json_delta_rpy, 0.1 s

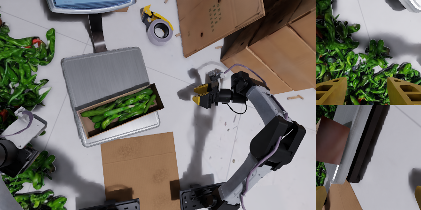R 418 -187 118, 17 88 -44, 45 -46 -76, 93. L 278 398 269, 0 1 -100, -62 -78 0, 44. Camera 314 177 851, 9 -26 -96, -9 -96 25

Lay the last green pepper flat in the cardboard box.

{"right": {"rotation": {"roll": -0.2, "pitch": -0.1, "yaw": 0.1}, "grip": 1.00}}
